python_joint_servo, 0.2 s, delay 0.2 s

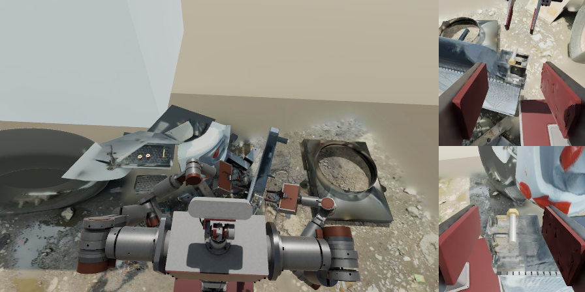R joints 97 -88 -55 -98 68 114 -82, 347 -261 142, 25 89 -39, 96 -28 -2, 45. L joints -113 -99 150 -110 -35 78 16, 366 -99 224, -1 -78 -63, -100 2 0, 40. Camera -141 11 1361, 55 0 -84, 5 -100 3
right.servo_j([1.688, -1.542, -0.955, -1.716, 1.184, 1.983, -1.437])
right.gripper.move(0.045)
left.servo_j([-1.975, -1.724, 2.625, -1.920, -0.616, 1.369, 0.271])
left.gripper.move(0.040)

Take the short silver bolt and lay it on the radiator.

right.servo_j([1.706, -1.521, -0.929, -1.757, 1.218, 2.029, -1.380])
